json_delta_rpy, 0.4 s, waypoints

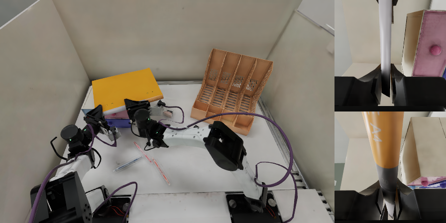R 387 217 228, 95 31 -3, -2 -4 -100, 15. L 353 333 225, 89 -45 2, 1 -4 -100, 14. Camera -124 53 795, 62 -2 -78, -3 -100 0

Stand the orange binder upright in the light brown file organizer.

{"right": {"position": {"x": 0.3, "y": -1.4, "z": 1.7}, "rotation": {"roll": 0.4, "pitch": -0.2, "yaw": 0.1}, "grip": 0.00}, "left": {"position": {"x": -42.1, "y": 3.8, "z": -7.3}, "rotation": {"roll": -2.7, "pitch": 2.4, "yaw": -5.5}, "grip": 0.54}}
